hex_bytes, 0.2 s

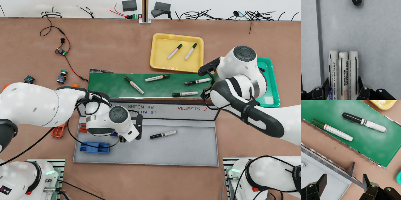R 314 871 348, 0 100 0, 86 0 51, 70. L -107 1067 204, -1 100 0, -3 0 -100, 52. Camera 1092, 3 94 34, 100 -3 0

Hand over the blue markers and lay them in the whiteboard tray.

800800800800800800358800800800808802802DD4
